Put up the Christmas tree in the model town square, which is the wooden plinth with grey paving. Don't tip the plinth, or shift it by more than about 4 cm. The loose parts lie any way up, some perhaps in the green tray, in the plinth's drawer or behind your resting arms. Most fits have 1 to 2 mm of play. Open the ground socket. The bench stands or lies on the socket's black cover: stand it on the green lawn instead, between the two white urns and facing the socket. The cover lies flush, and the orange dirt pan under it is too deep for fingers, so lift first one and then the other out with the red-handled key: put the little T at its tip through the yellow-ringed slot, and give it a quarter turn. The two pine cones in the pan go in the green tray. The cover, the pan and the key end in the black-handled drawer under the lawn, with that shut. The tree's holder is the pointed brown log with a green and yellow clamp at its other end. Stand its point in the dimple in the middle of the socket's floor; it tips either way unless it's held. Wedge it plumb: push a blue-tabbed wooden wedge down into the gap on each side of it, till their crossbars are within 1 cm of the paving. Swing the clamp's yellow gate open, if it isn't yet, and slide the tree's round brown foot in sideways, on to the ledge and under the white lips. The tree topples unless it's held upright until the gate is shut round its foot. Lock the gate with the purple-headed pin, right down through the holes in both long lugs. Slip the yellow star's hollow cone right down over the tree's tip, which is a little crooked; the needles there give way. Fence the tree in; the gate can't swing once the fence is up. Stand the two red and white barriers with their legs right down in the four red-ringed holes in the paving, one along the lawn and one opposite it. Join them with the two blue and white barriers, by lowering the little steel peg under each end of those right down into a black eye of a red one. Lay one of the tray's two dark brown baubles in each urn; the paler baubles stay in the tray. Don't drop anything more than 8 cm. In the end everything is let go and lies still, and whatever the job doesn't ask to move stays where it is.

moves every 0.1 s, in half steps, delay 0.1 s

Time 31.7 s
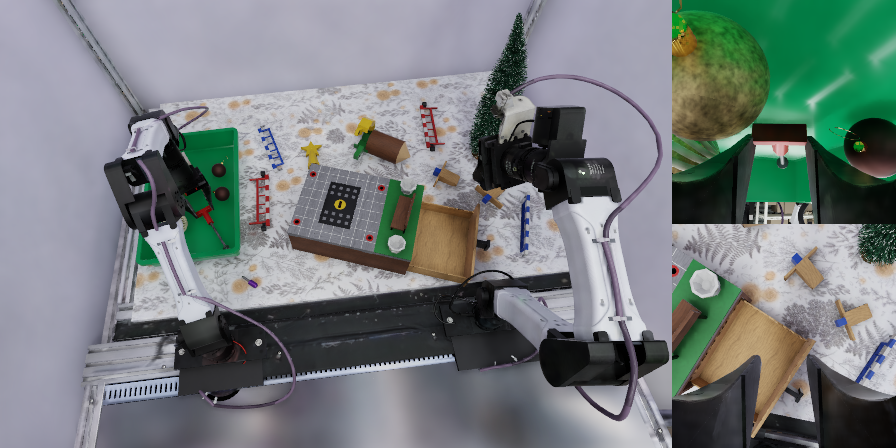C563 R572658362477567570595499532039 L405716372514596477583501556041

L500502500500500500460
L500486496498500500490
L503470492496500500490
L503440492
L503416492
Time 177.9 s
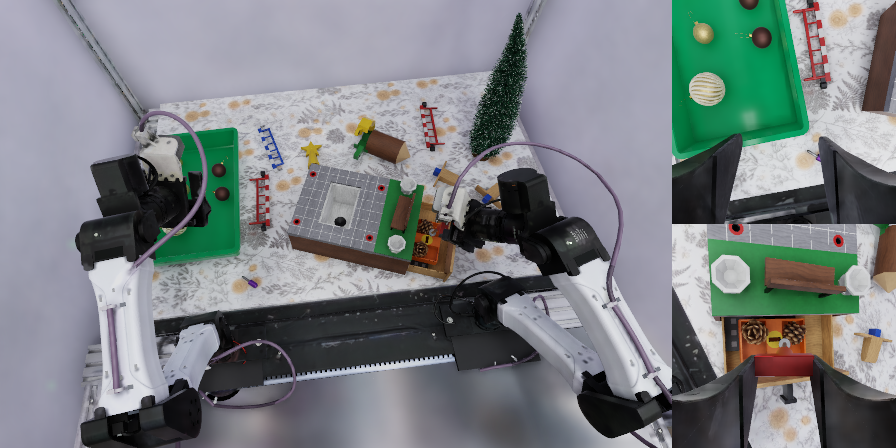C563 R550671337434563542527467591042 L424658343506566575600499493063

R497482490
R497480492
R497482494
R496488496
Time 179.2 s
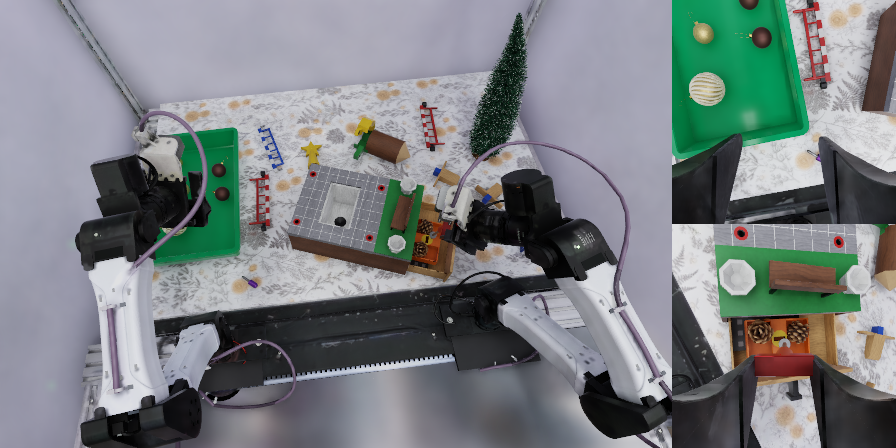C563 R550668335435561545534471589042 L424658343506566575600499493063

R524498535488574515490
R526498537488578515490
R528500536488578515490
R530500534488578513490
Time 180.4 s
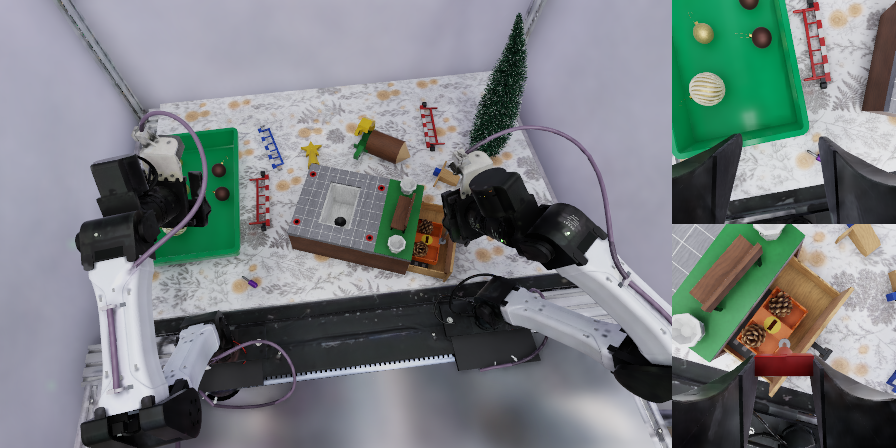C563 R557669342478569569594497533042 L424658343506566575600499493063

R538502519497572506490
R539514509502566502490
R540520505506554497490
R538520502507546495490
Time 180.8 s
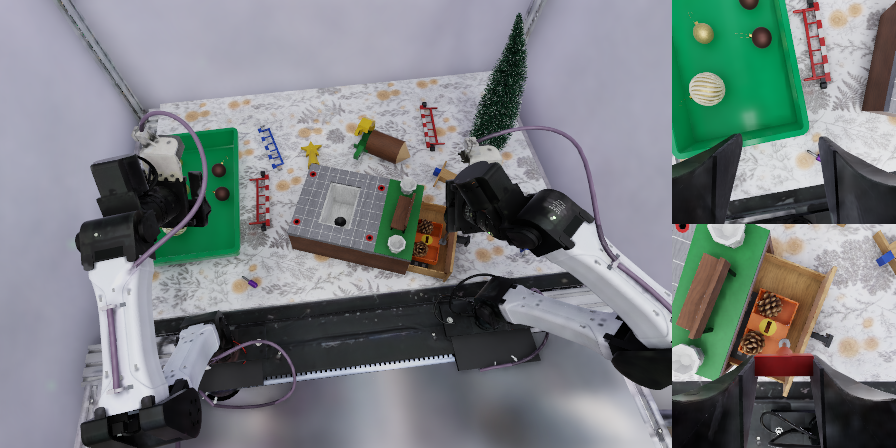C563 R558670343494573569600501508042 L424658343506566575600499493063

R540518505507534495490
R542518505505522493490
R546516501505514491490
R551514498505512491490
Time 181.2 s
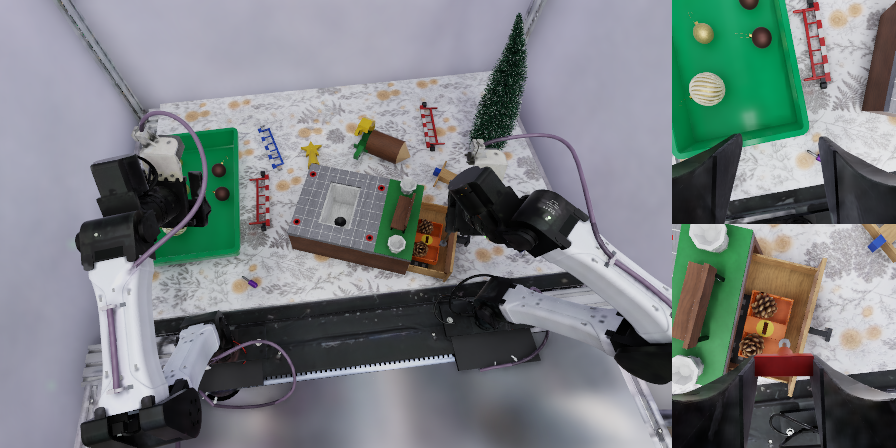C563 R560671343499572569600503498042 L424658343506566575600499493063

R551512498503510490490
R547514495501506490490
R545516495499504488490
R545518495499502488490
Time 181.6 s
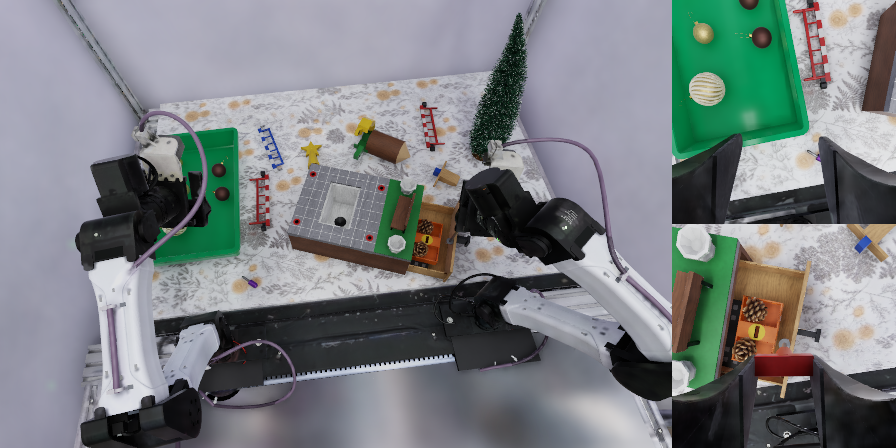C563 R565669342498570572600507495042 L424658343506566575600499493063

R547518495500500484490
R551518496500502482490
R551518498500502482490
R551518498500506482490
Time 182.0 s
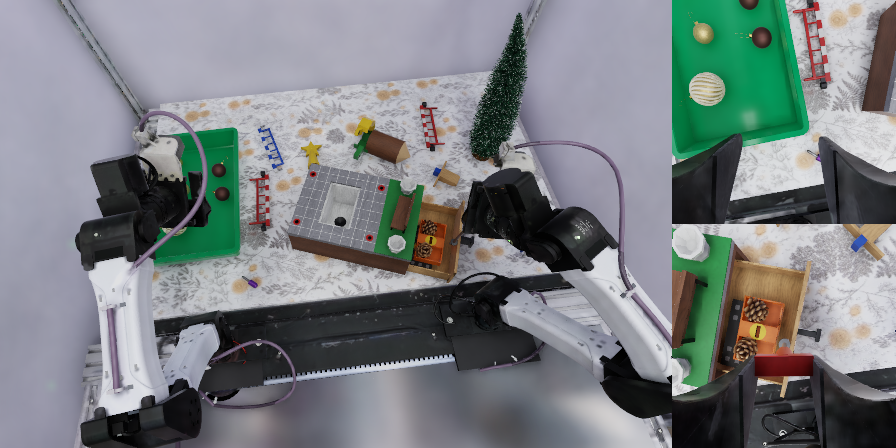C563 R568669341497569572600509496042 L424658343506566575600499493063

R536520500500506482490
R522524503498504480490
R516524504498504480490
R520522504498506482490
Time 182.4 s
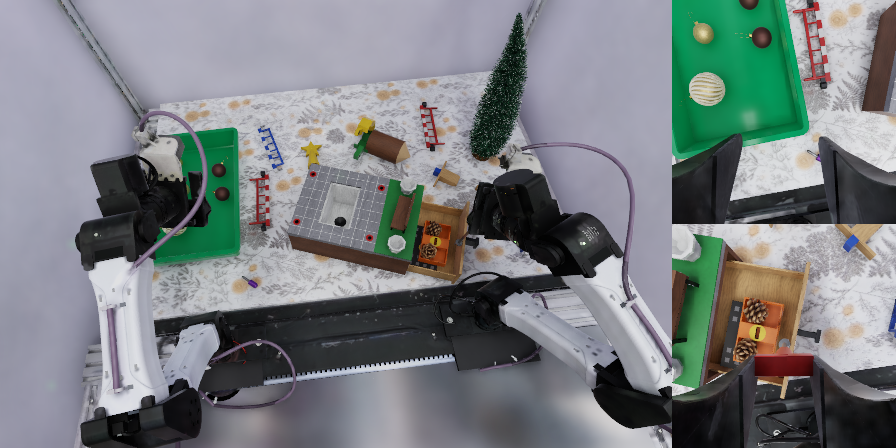C563 R570670341497569572600507497042 L424658343506566575600499493063

R524520505498510484490
R526518503500512486490
R526518503500512486490
R526518503500512486490
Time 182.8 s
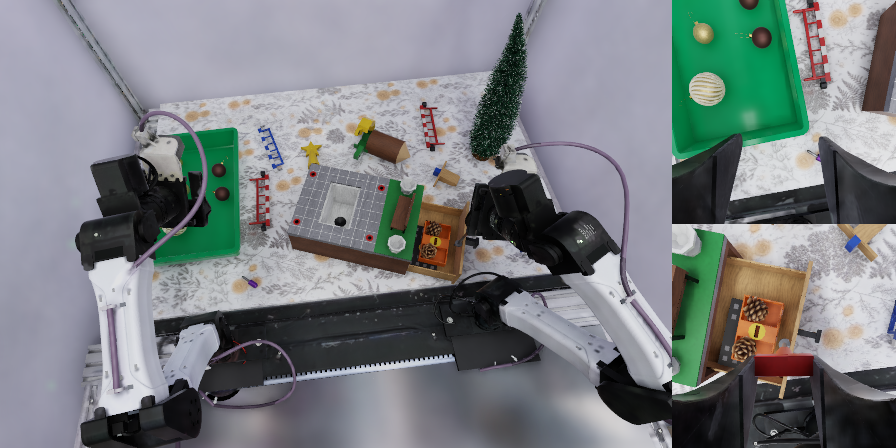C563 R569670341498569572600507497042 L424658343506566575600499493063

R526516503500510486490
R524510503499508488490
R520506502501506488490
R516502502501506490490
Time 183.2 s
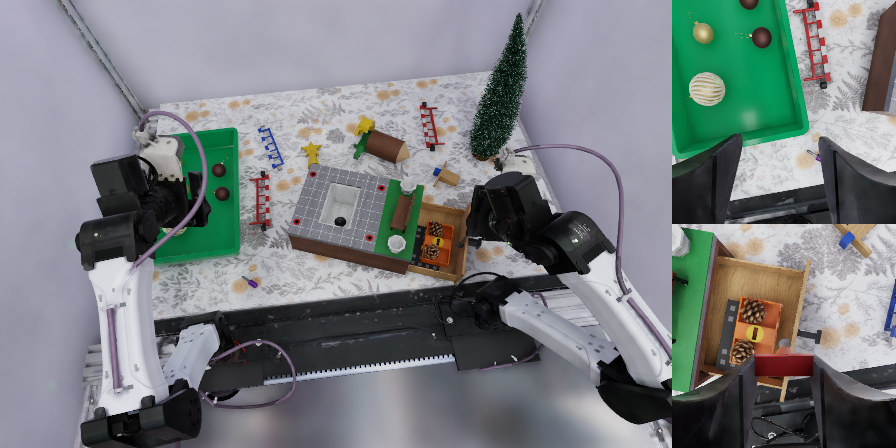C563 R571672341501570572600504494042 L424658343506566575600499493063

R512500501501504492490
R510500501
R506498499
hold
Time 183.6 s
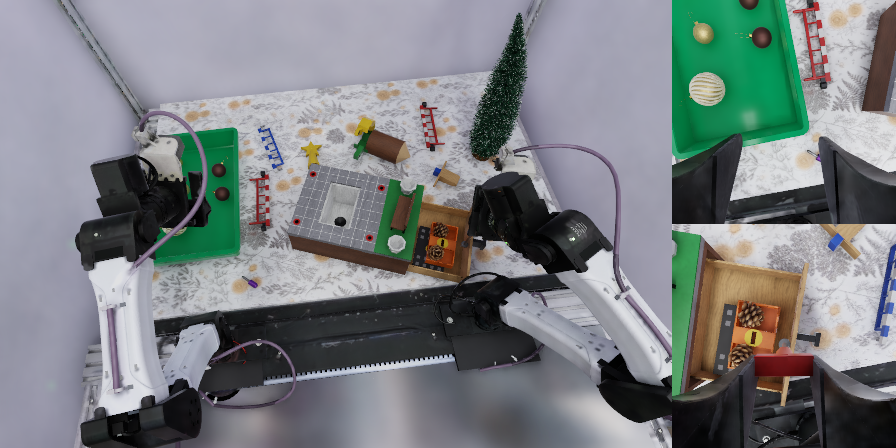C563 R572672341505569572600500492042 L424658343506566575600499493063

hold
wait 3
R492504503502496502490
R485510508504494504490
R485516510505496505490
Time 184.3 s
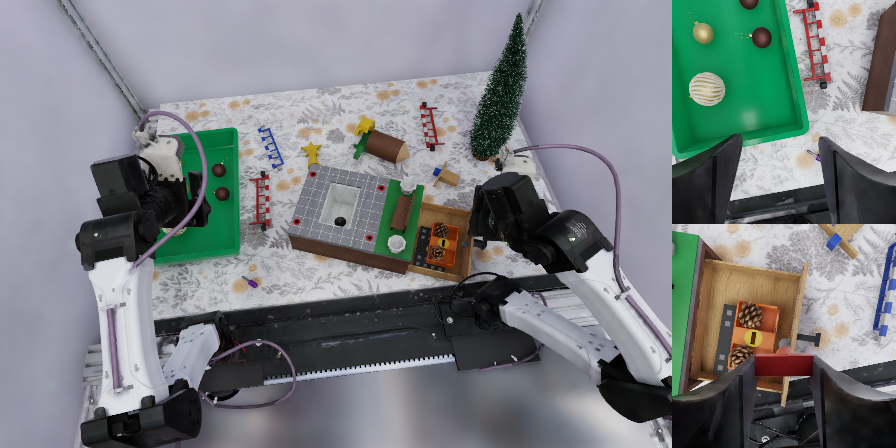C563 R572673341506569572600500492042 L424658343506566575600499493063

R487522511505500505490
R480516512504500504490
R476510513505502507490
R470506513503502506490
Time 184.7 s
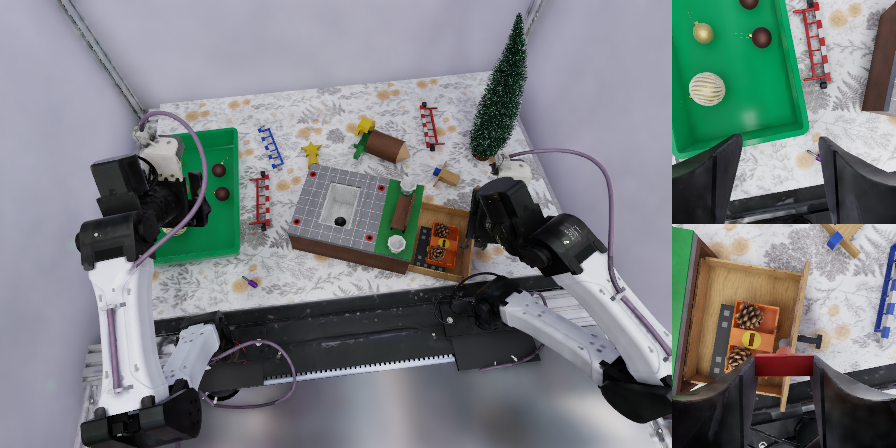C563 R572675341506569572600498493042 L424658343506566575600499493063

R467508510501504508490
R460506511501502510490
R456504513501502512490
R456500511500502514490
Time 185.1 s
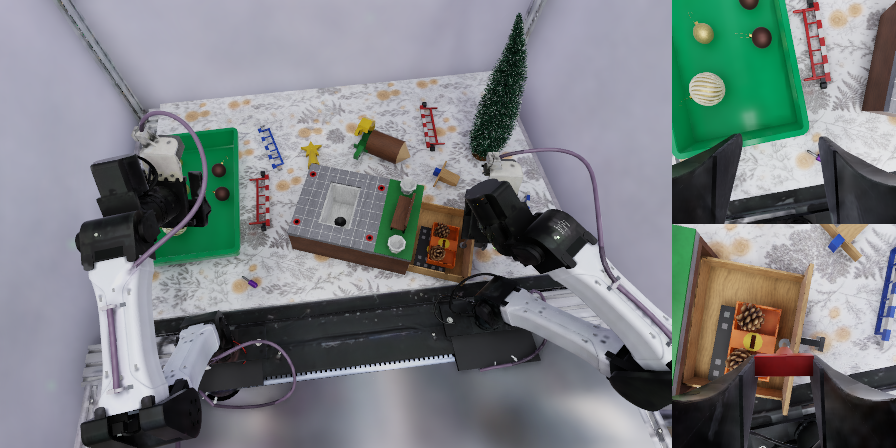C563 R570677342508569572600495494042 L424658343506566575600499493063

R456498511500502514490
R469496506500500514490
R480492500498500514490
R486486498500500516490
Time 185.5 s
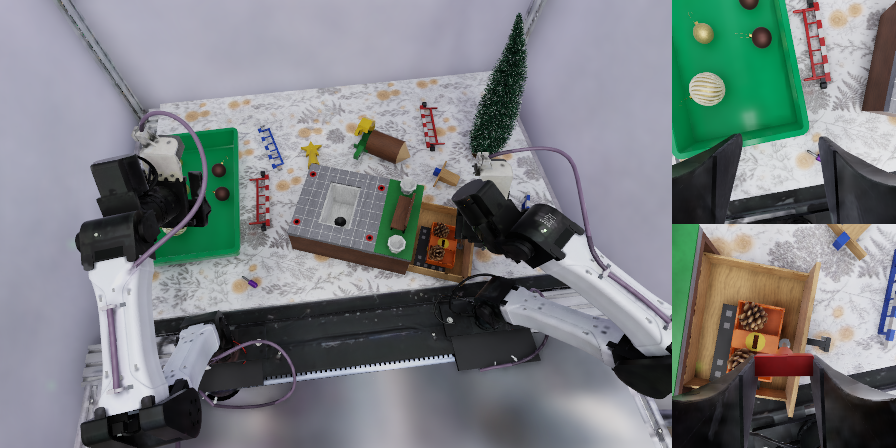C563 R568678343510570571599492494042 L424658343506566575600499493063

R488482501502500518490
R484482502502500518490
R479482504502498518490
R473484503502496518490
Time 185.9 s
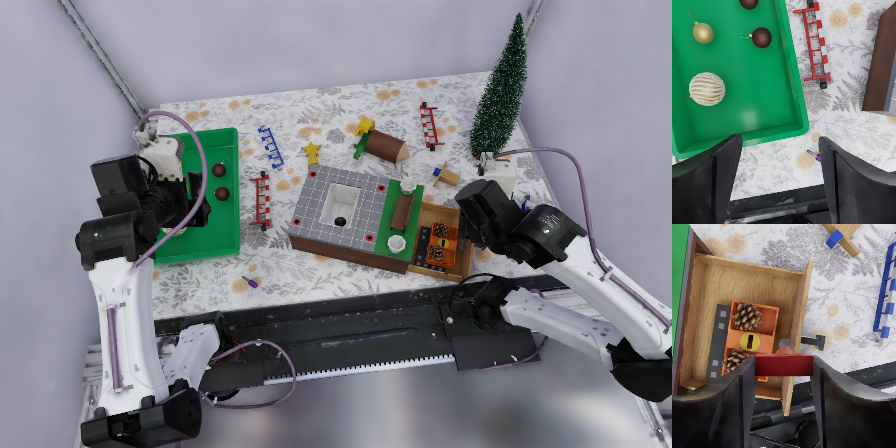C563 R570677342511569571599493492042 L424658343506566575600499493063

R471486503502496518490
R471486503500496518490
R471486505500496518490
R473488505500496516490
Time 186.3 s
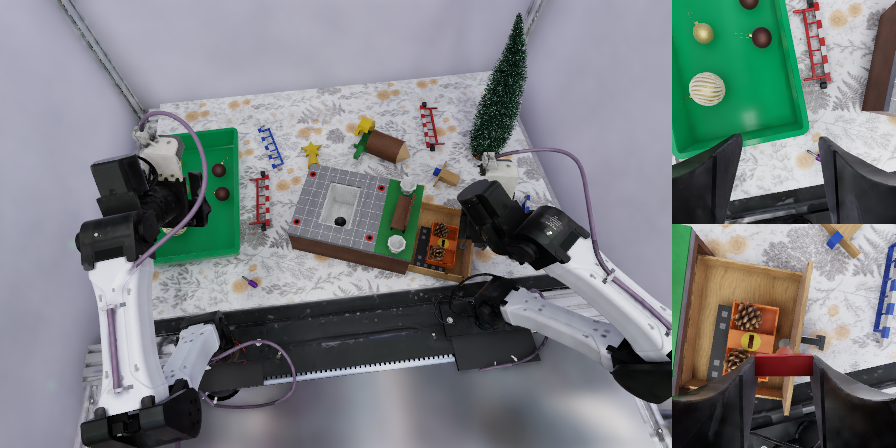C563 R569677342509569571600494492042 L424658343506566575600499493063

R477492503500496514490
R483496504501498510490
R487496505503498508490
R491496505504500504490
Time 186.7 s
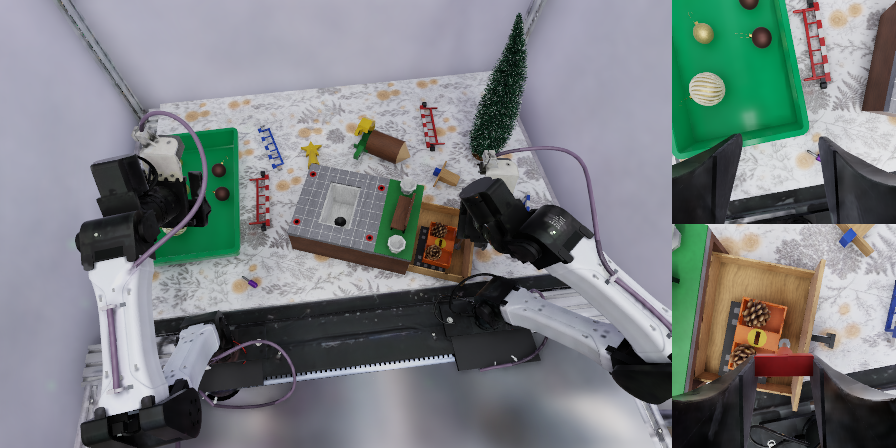C563 R567676342505570571600499494042 L424658343506566575600499493063

R495496505
R498498504
hold
hold
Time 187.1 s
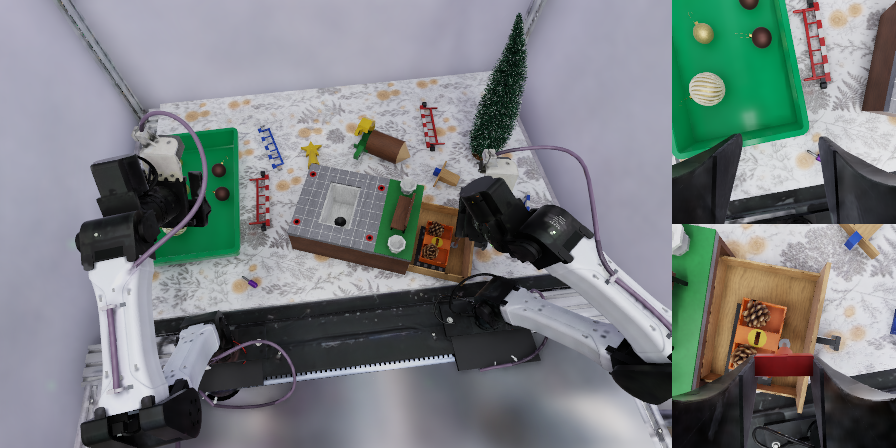C563 R567676343504570572600500494042 L424658343506566575600499493063

hold
R504500500
R504500500
R504500500
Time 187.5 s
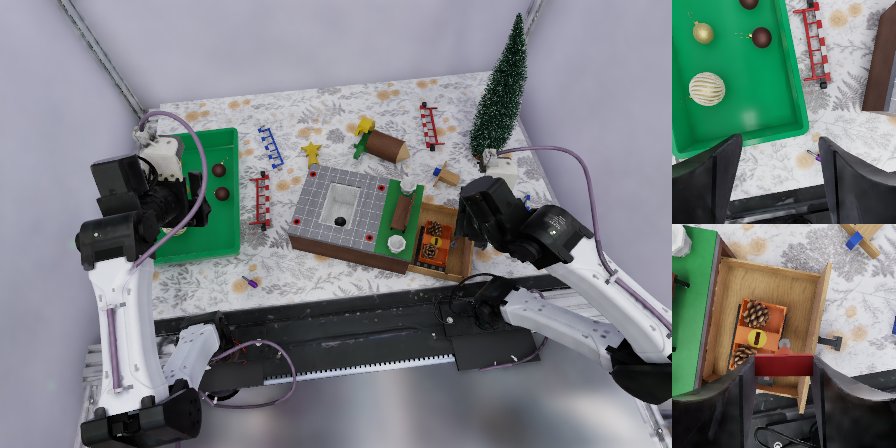C563 R566676343504570572600501494042 L424658343506566575600499493063

R504500500
R504500500
hold
hold
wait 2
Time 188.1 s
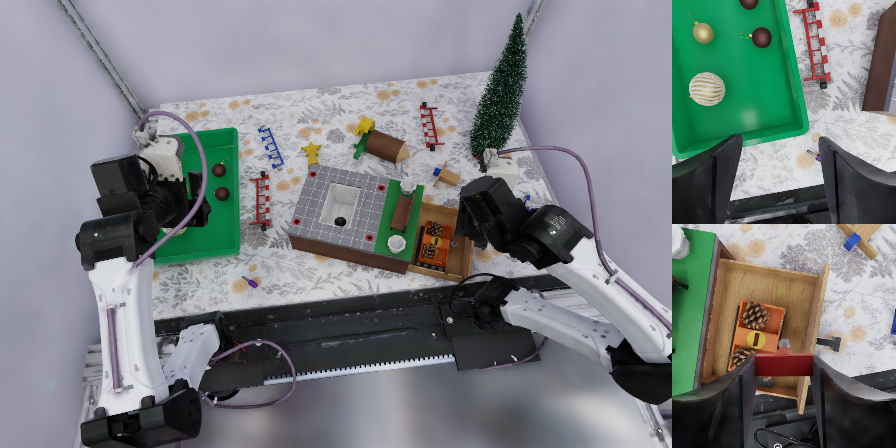C563 R567675343505569572600500493042 L424658343506566575600499493063

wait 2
R491502505502500502490
R481502510504502504490
R477504509
R475504507502502502490
R477504505
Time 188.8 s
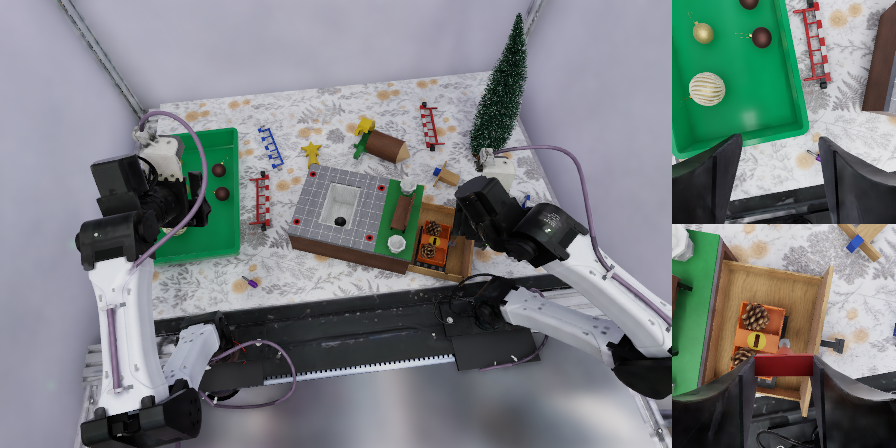C563 R565676344505569572600500493042 L424658343506566575600499493063

R479502506502502502490
R502494498500500502490
R523486489496500502490
R530468487
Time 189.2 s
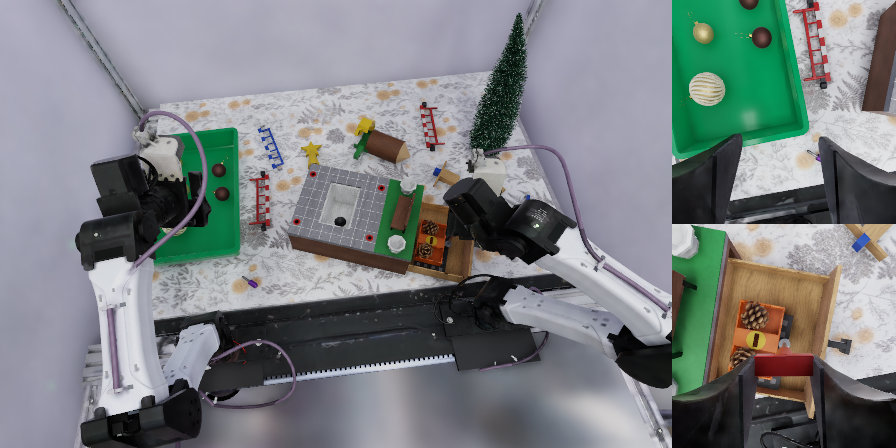C563 R563677344506569572600498493042 L424658343506566575600499493063

R528458485
R518454484494494497490
R512456485494492497490
R510476487492494497490
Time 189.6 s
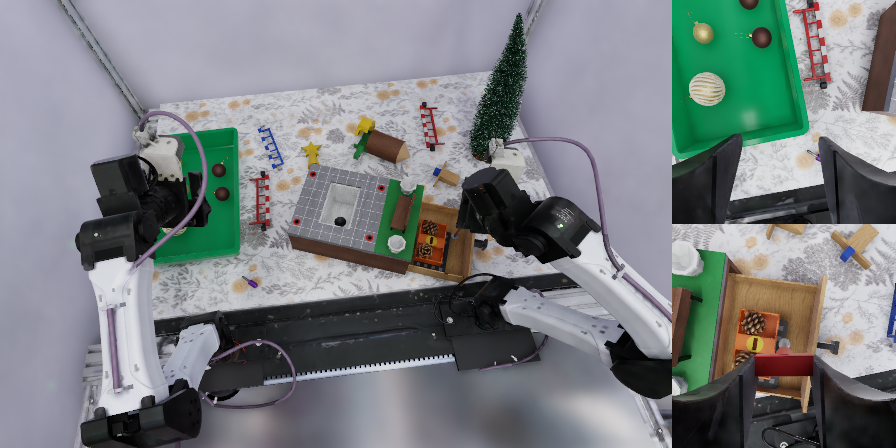C563 R566667344505567574600502491042 L424658343506566575600499493063

R508496487491494495490
R506510487491494495490
R504514486491494495490
R501512488490494497490
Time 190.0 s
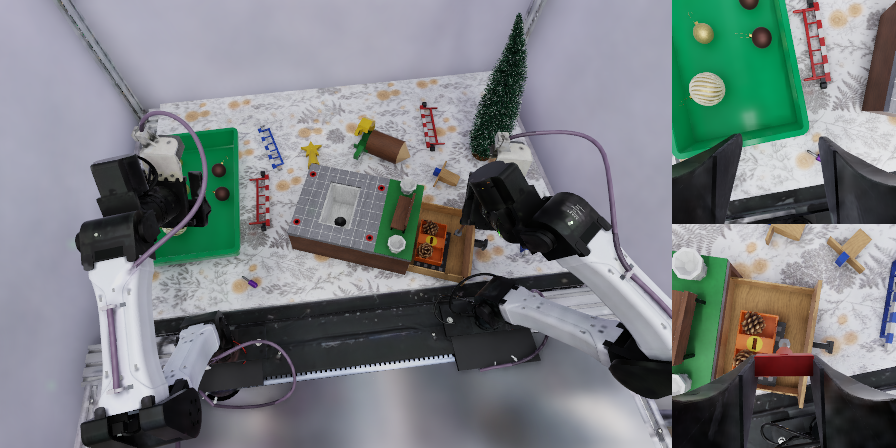C563 R567665344506567574600502491042 L424658343506566575600499493063

R501512488490494497490
R501510490492496497490
R501506492494496499490
R500504496
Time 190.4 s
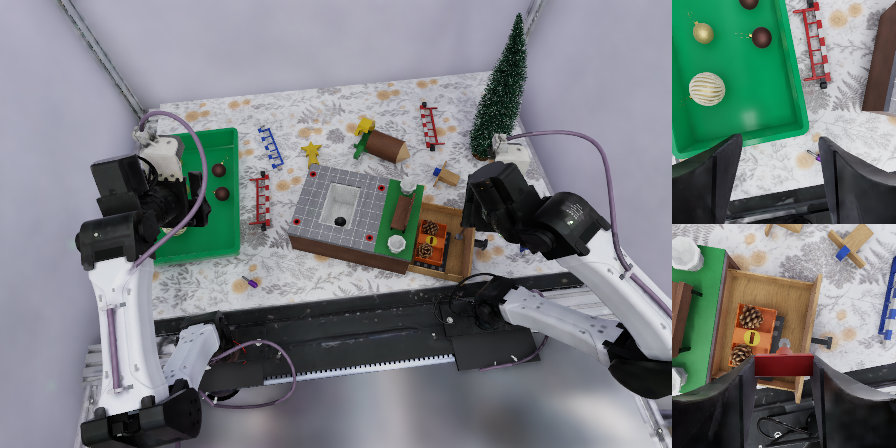C563 R567666343505569572600500493042 L424658343506566575600499493063

hold
hold
hold
hold
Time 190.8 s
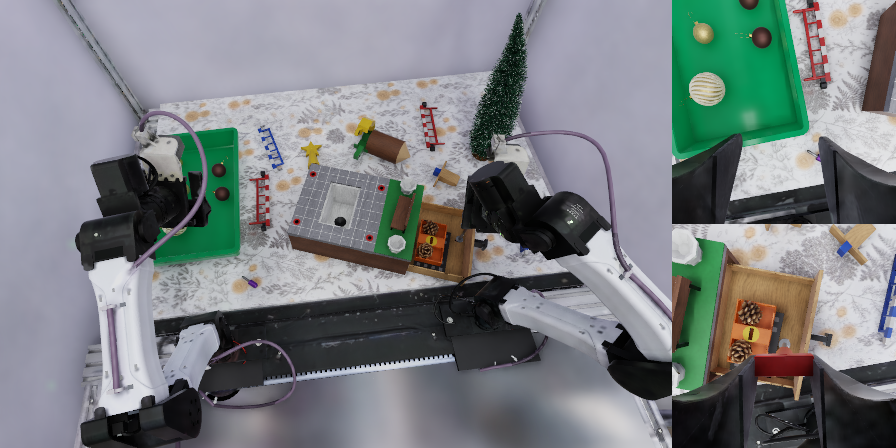C563 R567667342504570571600500494042 L424658343506566575600499493063

hold
R500494500490500499490
R500492500478500499490
R502476504460500499490
R497468506446500500490
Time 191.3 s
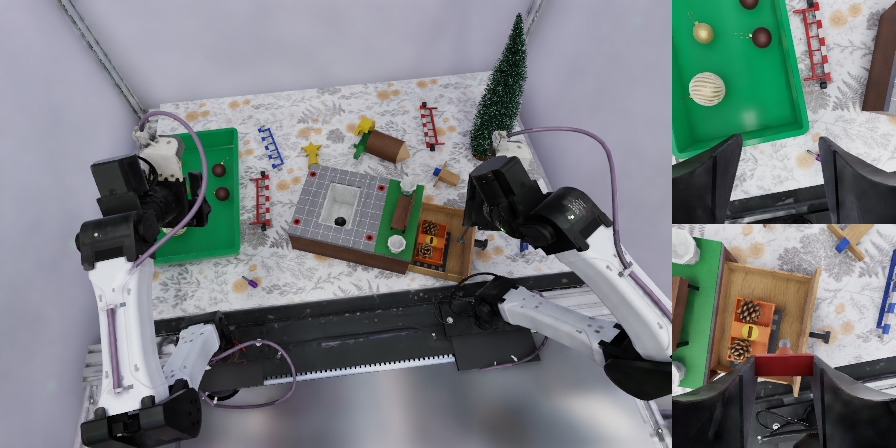C563 R568664343506575566600500491042 L424658343506566575600499493063

R494482501432496500490
R489500495423492503490
R491530493421492507490
R492540497424496509490
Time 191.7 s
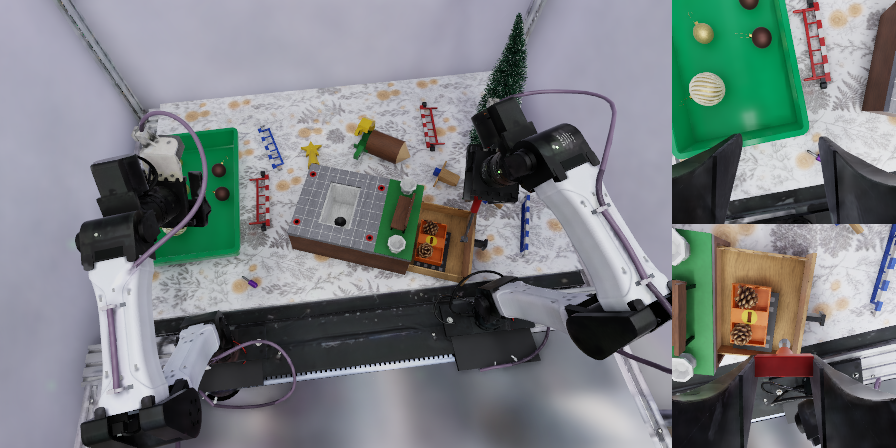C563 R568662349508592538599496489042 L424658343506566575600499493063

R491558505434498510490
R488572513440500511490
R488578513450500510490
R493574511457502509490
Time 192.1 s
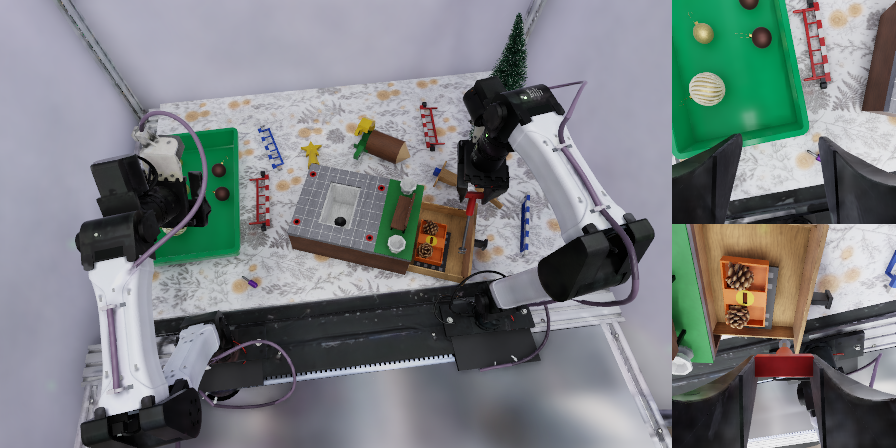C563 R567672353505600508599496488042 L424658343506566575600499493063

R494570501471500507490
R495570493479500504490
R498550482486500502490
R499528478488500501490
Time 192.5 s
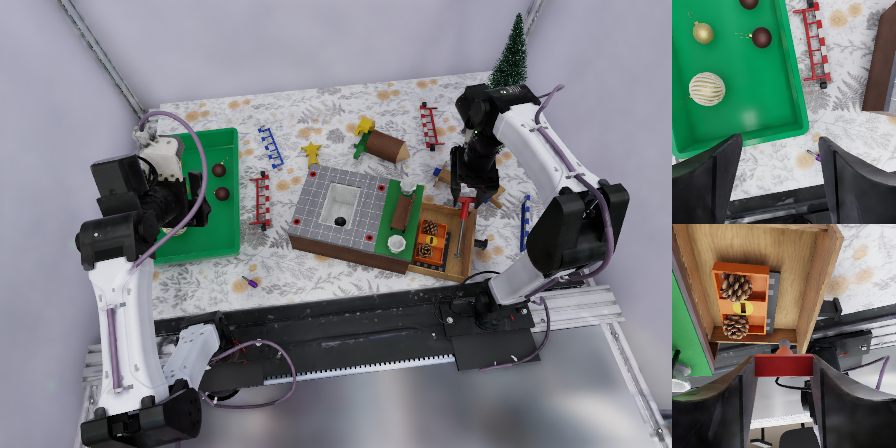C563 R568681355504600497599495487042 L424658343506566575600499493063

R498512482490500501490
R500510482490500501490
R500510480490500501490
R500510482490500501490
R500510482490500501490
R500510482490500501490
R500508484490500499490
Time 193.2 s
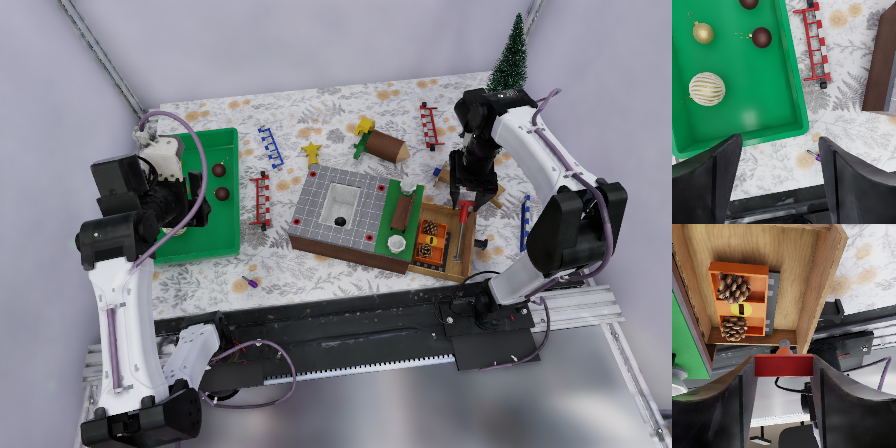C563 R567682354504600496599496488042 L424658343506566575600499493063

R499506488492500499490
R499504490
R499502490
R501500492
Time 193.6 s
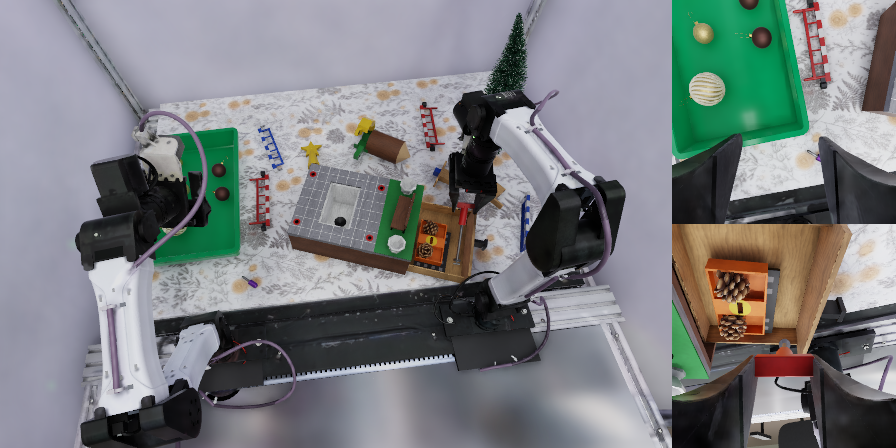C563 R567683354504600494599495488042 L424658343506566575600499493063

R501498494
R500498496
hold
hold
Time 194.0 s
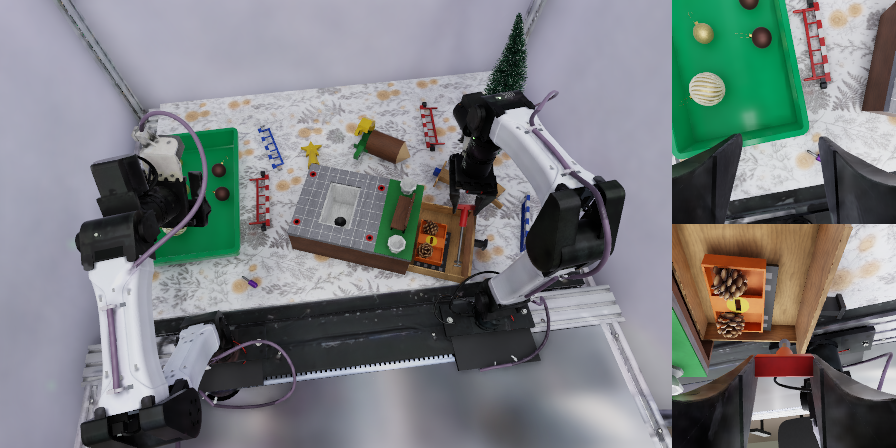C563 R568683353504600493599495488042 L424658343506566575600499493063

R497516510506500501490
R493534521510502503490
R493548521510502503490
R495552524512502503490
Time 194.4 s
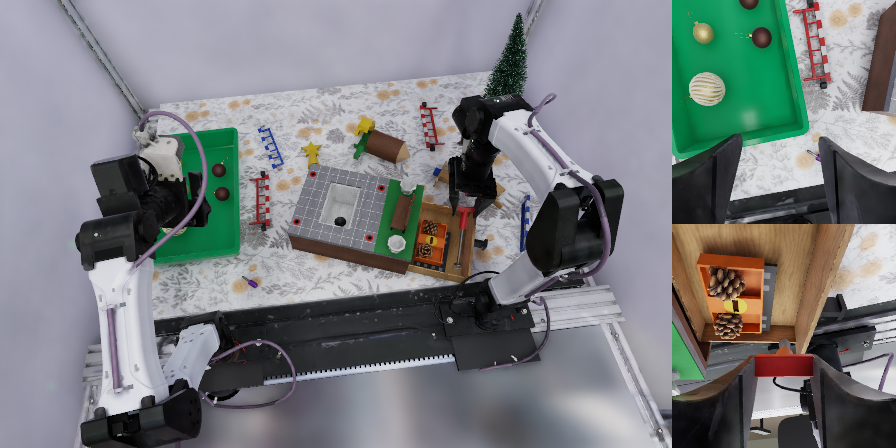C563 R568687352504600491599495488042 L424658343506566575600499493063

R493548525512502501490
R495546526512500501490
R494542532514500500490
R496542536517502496490
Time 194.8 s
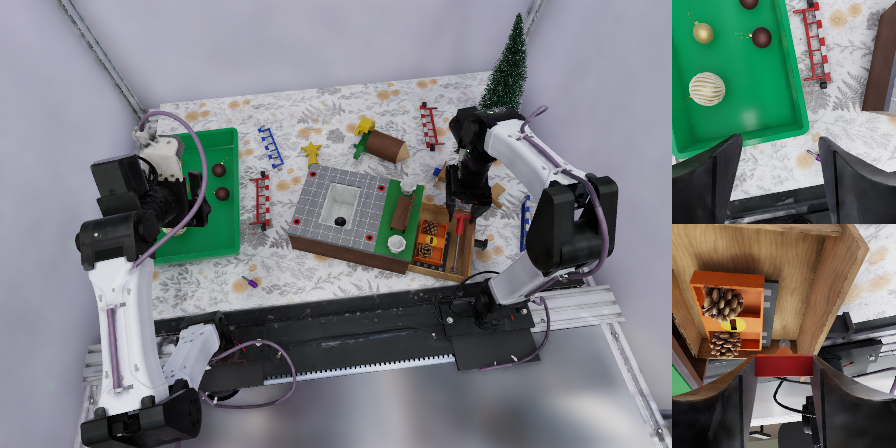C563 R568693352504600492599495488042 L424658343506566575600499493063

R497538544521502494490
R500536548525504491490
R502540553527502489490
R502544555530502487490
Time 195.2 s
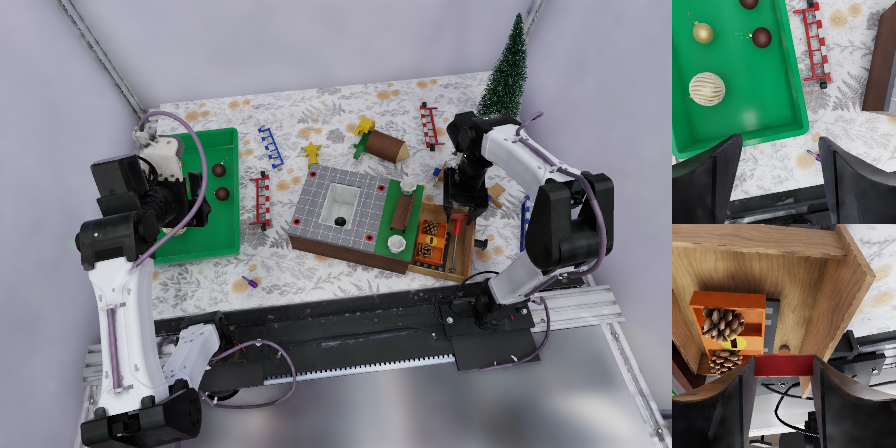C563 R568698355506600497599494487042 L424658343506566575600499493063

R502544555532502488490
R502544555532502486490
R502544551530500485490
R502542549530500485490
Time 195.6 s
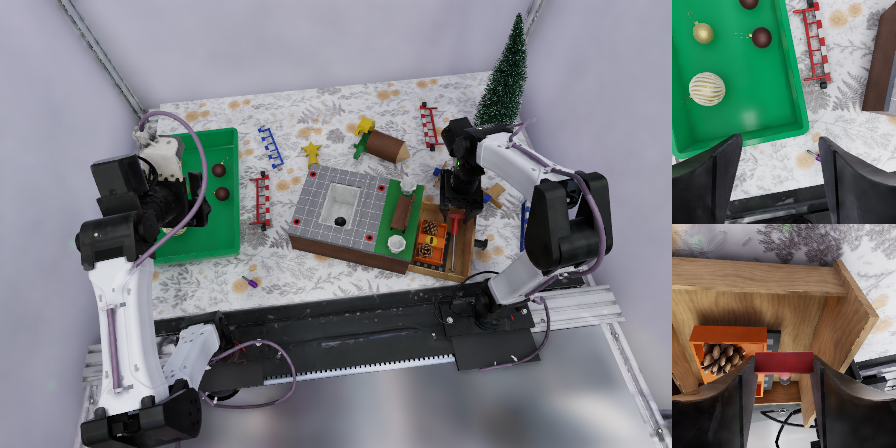C563 R568704358510599505599490488042 L424658343506566575600499493063

R501540540528498487490
R504538535524498487490
R503526525517500490490
R501522510509500493490
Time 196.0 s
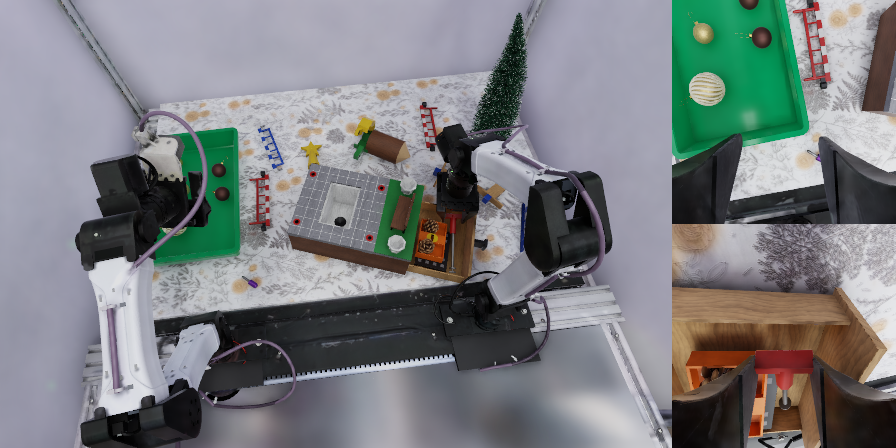C563 R568708361515598513599487489042 L424658343506566575600499493063

R501514506507500495490
R501510506505500495490
R501510506504502496490
R500510504504500496490
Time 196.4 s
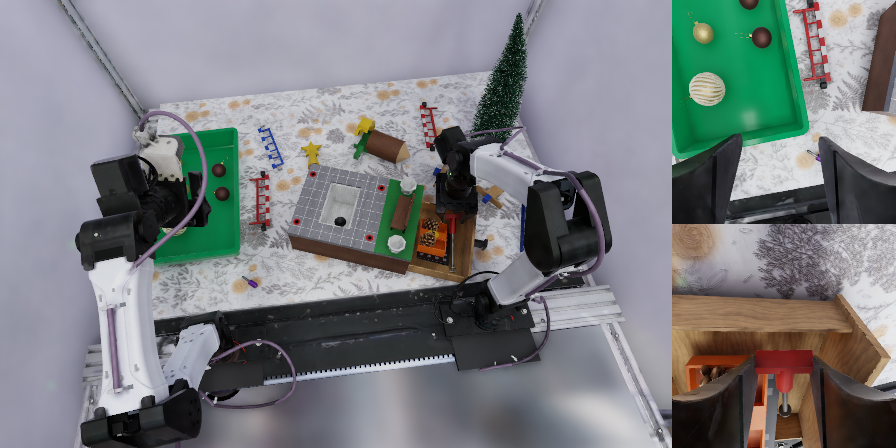C563 R568709361515598513598486489042 L424658343506566575600499493063

R500510504504500496490
R500510504504500496490
R502508504504502496490
R502506504
R500504502
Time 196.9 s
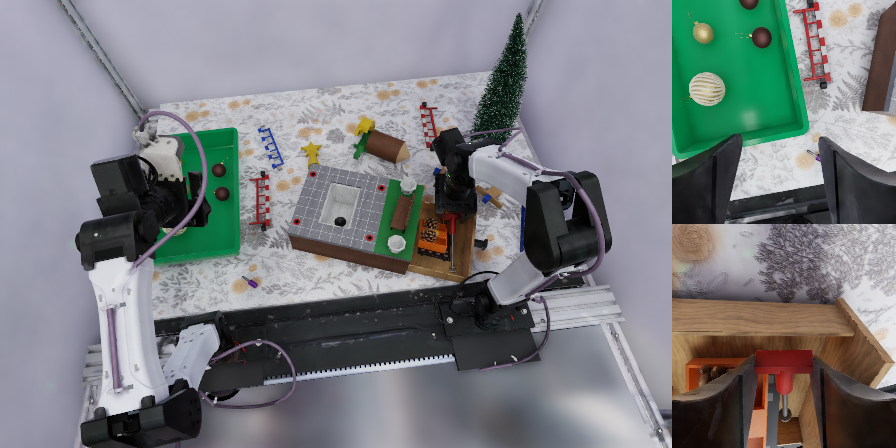C563 R568710361516597515598485489042 L424658343506566575600499493063

R500500502
hold
hold
hold
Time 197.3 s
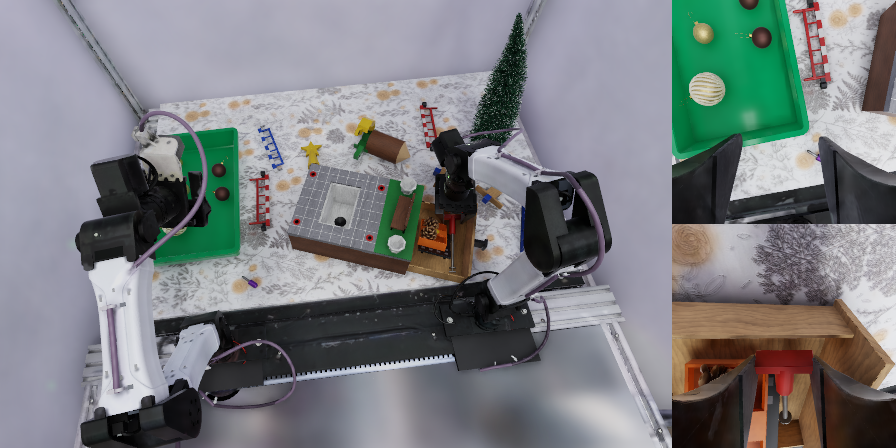C563 R569710362517597515598484489042 L424658343506566575600499493063

R500500502500500500514
R502500502500500502514
R499486494498500502513
R495474487
R492450481
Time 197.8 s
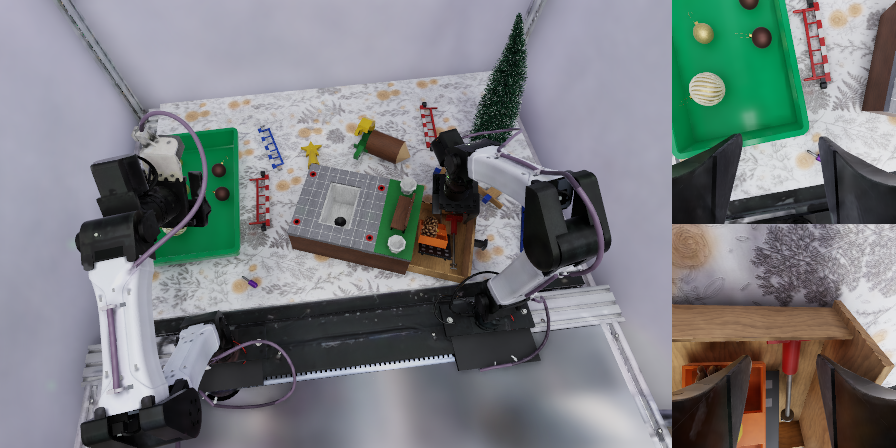C563 R569710362518597515598484488055 L424658343506566575600499493063

R488426480498498502500
R471408472498504520500
R453400468501512540500
R446416463503518557500
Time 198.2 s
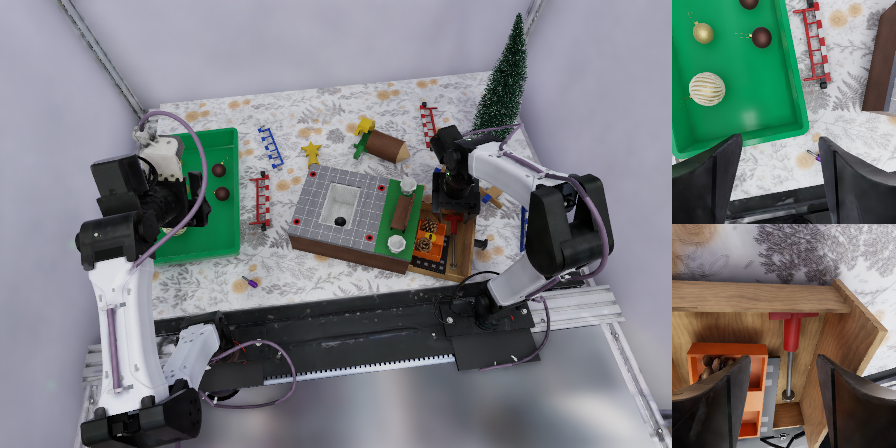C563 R566703358514598513598488487055 L424658343506566575600499493063

R440432465504520565500
R449450470503518559500
R459466469498514550500
R471478476498508534500
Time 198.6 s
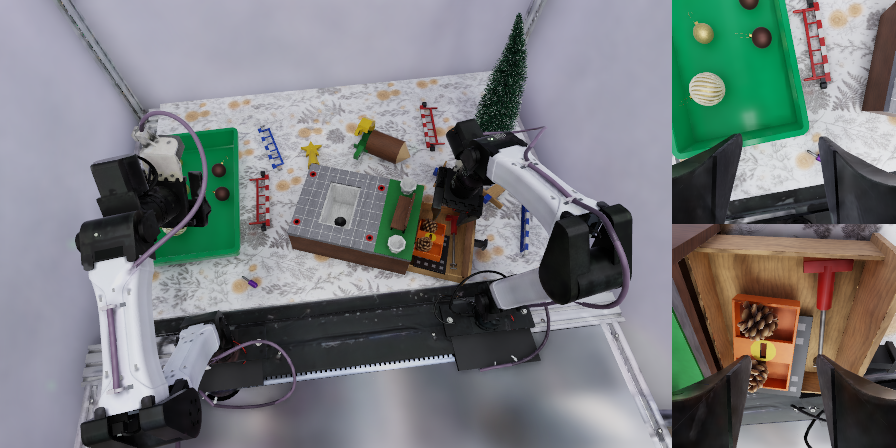C563 R560696353491599514597512477055 L424658343506566575600499493063

R479480487499504522500
R487480494502502514500
R492482497503500510500
R494482497505500509500
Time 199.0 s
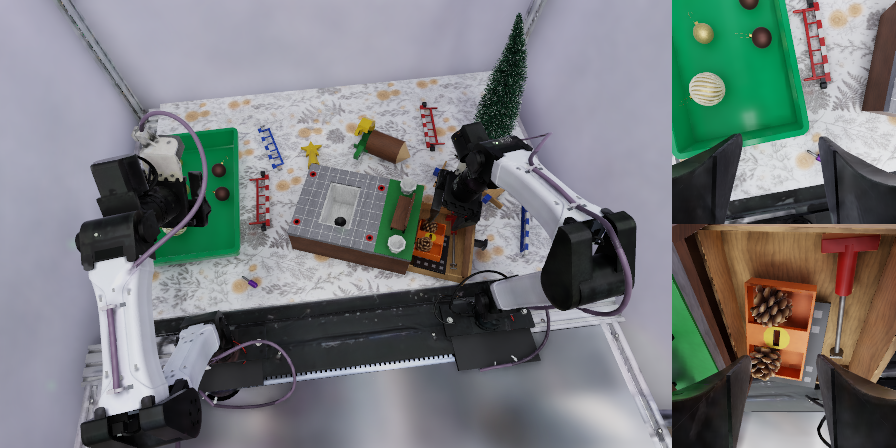C563 R558696352485598512595518474055 L424658343506566575600499493063

R496482498505498509500
R498484500503500506500
R500490500
R500496500
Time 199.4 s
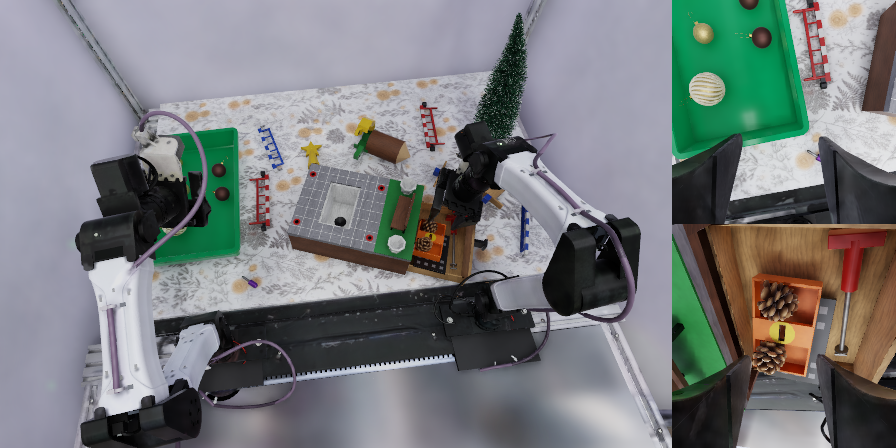C563 R557694352482597514594521474055 L424658343506566575600499493063

hold
hold
R502498504
R502498504
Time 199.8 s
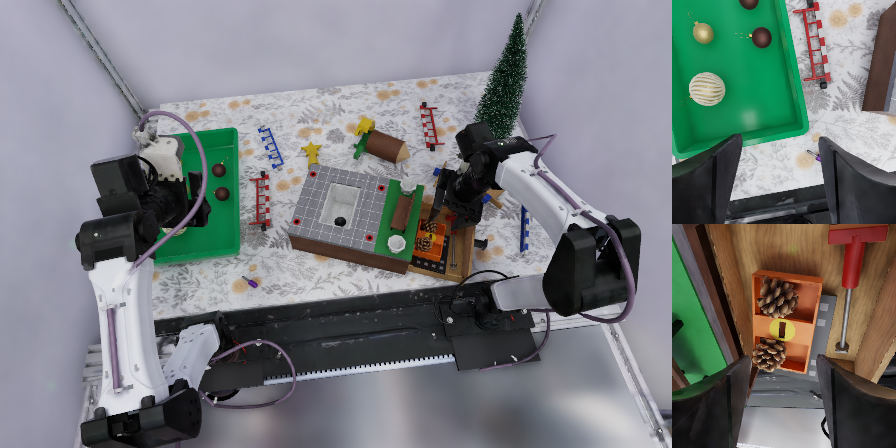C563 R557694351481597513594522473055 L424658343506566575600499493063

R502498504
R500498504
R500498504
R500498504
R500498504
R491518521504502498506
R481538538508506499506
